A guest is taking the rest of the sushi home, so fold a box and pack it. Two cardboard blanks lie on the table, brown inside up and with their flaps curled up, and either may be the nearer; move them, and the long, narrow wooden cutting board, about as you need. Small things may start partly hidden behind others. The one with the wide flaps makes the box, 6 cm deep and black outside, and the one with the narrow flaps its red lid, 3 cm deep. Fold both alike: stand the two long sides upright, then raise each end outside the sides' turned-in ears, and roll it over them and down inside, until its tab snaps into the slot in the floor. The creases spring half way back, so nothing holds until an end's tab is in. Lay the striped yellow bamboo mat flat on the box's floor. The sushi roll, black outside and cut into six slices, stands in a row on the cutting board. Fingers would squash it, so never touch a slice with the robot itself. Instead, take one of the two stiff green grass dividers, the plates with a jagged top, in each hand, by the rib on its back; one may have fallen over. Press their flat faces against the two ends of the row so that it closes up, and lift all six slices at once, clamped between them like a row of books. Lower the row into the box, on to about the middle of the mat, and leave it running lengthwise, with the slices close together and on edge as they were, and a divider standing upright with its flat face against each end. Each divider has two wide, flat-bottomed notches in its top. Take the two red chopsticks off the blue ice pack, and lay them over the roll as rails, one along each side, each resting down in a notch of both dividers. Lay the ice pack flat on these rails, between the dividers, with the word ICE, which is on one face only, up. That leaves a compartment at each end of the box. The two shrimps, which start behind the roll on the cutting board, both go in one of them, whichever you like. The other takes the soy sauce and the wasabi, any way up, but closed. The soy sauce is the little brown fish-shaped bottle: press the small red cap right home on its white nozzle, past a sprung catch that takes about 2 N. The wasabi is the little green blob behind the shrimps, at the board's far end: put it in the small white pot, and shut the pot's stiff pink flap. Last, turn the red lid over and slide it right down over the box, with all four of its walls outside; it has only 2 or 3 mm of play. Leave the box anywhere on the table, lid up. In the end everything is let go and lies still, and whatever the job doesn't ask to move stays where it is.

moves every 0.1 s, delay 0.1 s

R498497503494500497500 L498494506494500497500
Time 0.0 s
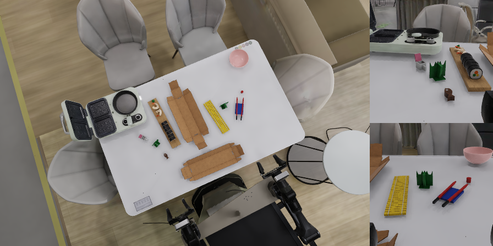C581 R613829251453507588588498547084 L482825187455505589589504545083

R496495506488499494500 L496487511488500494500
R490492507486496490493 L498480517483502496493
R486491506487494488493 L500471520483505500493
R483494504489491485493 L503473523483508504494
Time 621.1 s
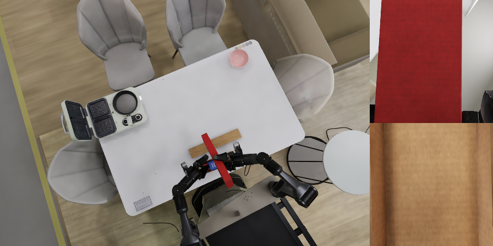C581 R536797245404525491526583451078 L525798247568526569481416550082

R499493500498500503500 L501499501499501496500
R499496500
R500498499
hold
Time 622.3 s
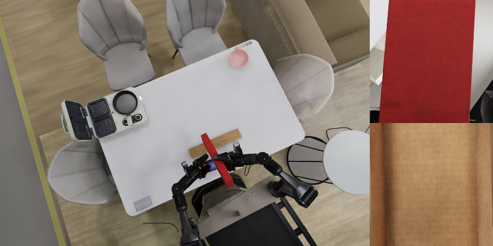C581 R536795245403522491524583450078 L526799248570524568477418552082

L505498507
L505498507
L506498508
L506498508
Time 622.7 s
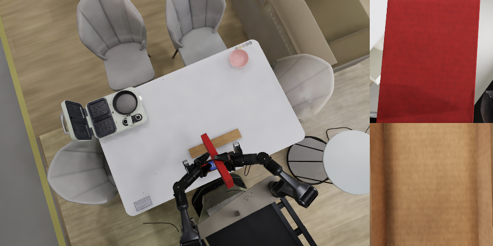C581 R536795245403522491524583450078 L528800250570524567477418553082

L505497506
L503497504
L501496503
L501496502
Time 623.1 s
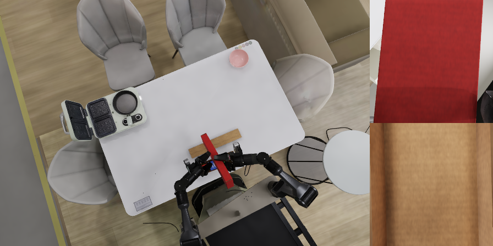C581 R536795245403522491524583450078 L529800251570524567477419553082

L501496502
L501496502
L501496502
L501496502
L501496502
L501497501
hold
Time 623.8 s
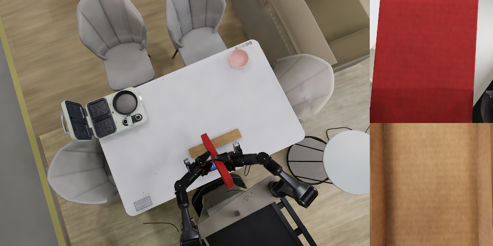C581 R536795245403522491524583450078 L529800252569524568477418552082

hold
hold
L503500502
L506500505
L508501508501501500500
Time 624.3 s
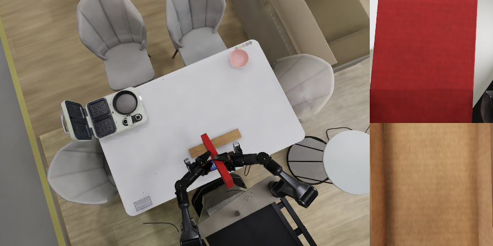C581 R536795245403522491524583450078 L529800252569524568477418552082

L509503509
L510503509
R499499496 L511502508
R498498494 L511502506
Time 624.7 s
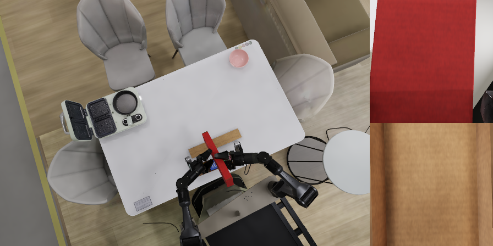C581 R537796248403523494523584450078 L531800255569524569477417551082

R498497492 L513502505
R497497489499496500500 L514502505
R497496488498496501500 L515502505
R497496487498496501500 L514501503
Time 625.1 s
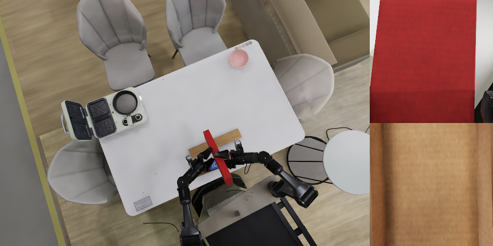C581 R537796248403523495523584450078 L533801257569524569478417552083

R499497495 L505498501
R500498501 L500497500
R500498501 L500497500
R500498501 L500497500
R500498501 L500497500
R500498501 L500497500
R500498501 L500497500
R500498501 L499497500
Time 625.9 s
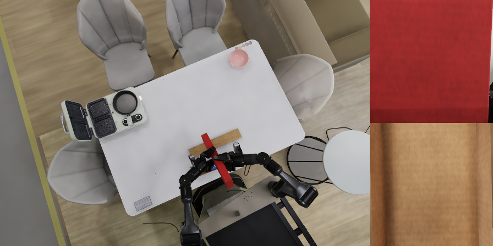C581 R536795245403523491524583450078 L535802257570524567478418553083

R500499502 L499497500
L499497500
L499498500
L499498500
L499498500
L499498500501499500495
L499498500501499500495
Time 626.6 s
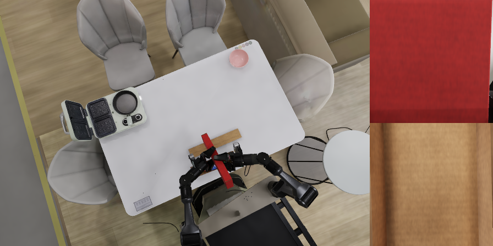C581 R536795245403522491524583449078 L535802257570524567477418552082

L499498500501500500490
L499499499501500500490
L500499499500500500495
L500499499500500500495
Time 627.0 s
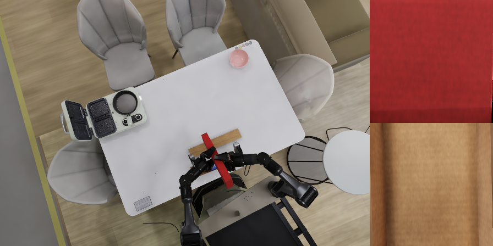C581 R536794246403522492523583450078 L535802258570523568477418552079

L499499499500500500495
L499499499500500500505
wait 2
R501501500500500500514
R501501500500500500505
hold
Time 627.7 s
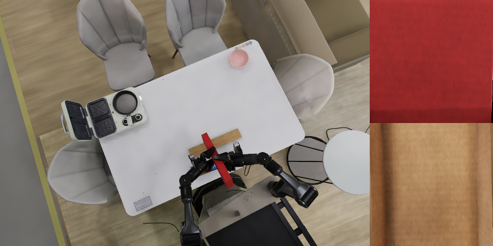C581 R536794246403522492523583450080 L535802258570523568477417552079

hold
hold
hold
hold
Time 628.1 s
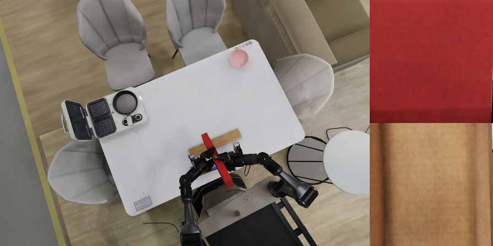C581 R536795245403522492523583449082 L535802258570523568477417552079

hold
R513497500
R527494501
R537493503
R540493503
R541494504 L504504498503503507500
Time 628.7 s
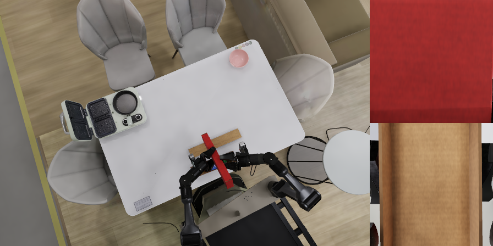C581 R543793246403522492523584451082 L535801257570523568477418552079

R540494504498500498500 L507508496506506513500
R530504507505500497500 L508511495508509518500
R519514510512500495500 L510512494509511520500
R513521513518500495496 L510513494510512520500
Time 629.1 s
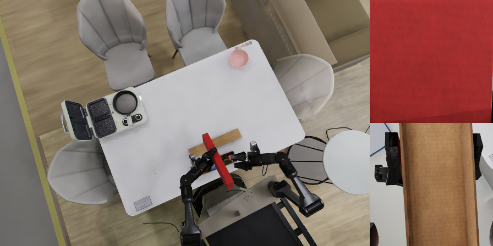C581 R557790246403524492525586455082 L536803256570528565490413548079

R511524515521500495500 L510514494510513520500
R511524515521499494494 L510515495509513520500
R512523515521499494500 L509517495509513520500
R513523515521498494495 L507518496509513520500
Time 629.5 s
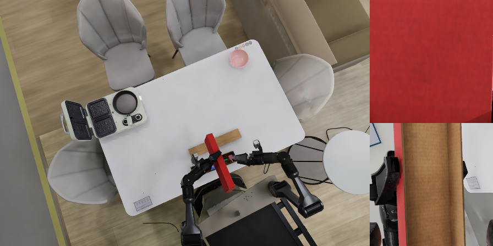C581 R561796249405530495530592475078 L539804254572535560512409540079

R513523514521498494500 L506519497509513520500
R513524513521497493495 L505519497509513520500
R513524513521497493500 L505519498509513519500
R514524513520496492495 L504519498510514519500
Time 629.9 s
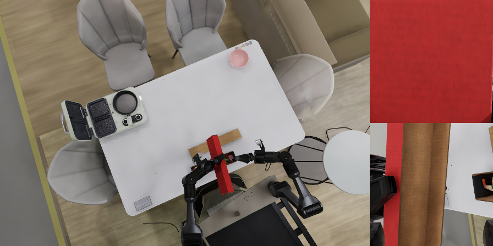C581 R566802252407537500537593501072 L541808252573544552535410527079

R515524513520496492500 L503519499510514519500
R516524512520496492495 L502518499510514519500
R516525511519495492500 L502518499510514519500
R516525511519494491495 L502519499510514518500
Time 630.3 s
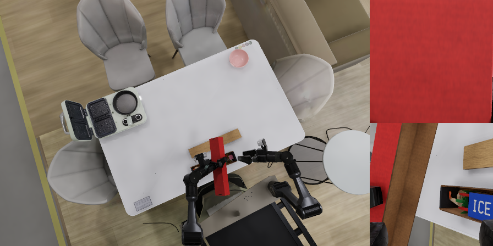C581 R572809254411546505545584530066 L543812250571554544556418509079

R517525511518494491500 L501519500511515518500
R517525510518493491495 L500519501511515518500
R518525509518493491500 L500519501511515518500
R518524507517492491500 L500519501511515517500
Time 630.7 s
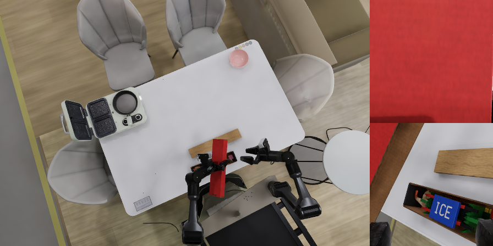C581 R577816257415552509549570553060 L544816248569562538570429491079

R519524507517492490500 L499519501511516517500
R519525506516491490495 L499519502511516517500
R519525505516491490495 L499520502511517517500
R519525504515490490493 L499520503511517517500
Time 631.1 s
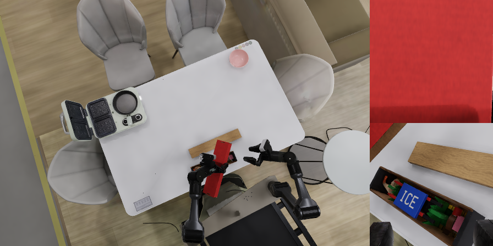C581 R583821258419558512548553570058 L544819246565569532576440473079

R520525504515490489495 L499520503511517517500
R520525504514489489495 L498521504511517517500
R520525503514489489500 L498521504511518516500
R521526502514488489495 L498522504511518516500
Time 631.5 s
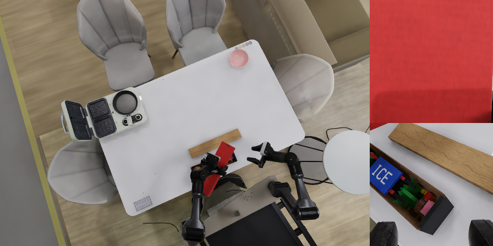C581 R590827258425565514541529587050 L545824244559576525576457451079

R521526501513488489500 L498522504511519516500
R522525501512488489495 L498523504510519516500
R522525500512488489500 L498523505510519516500
R522525499511487489495 L499524505510519515500
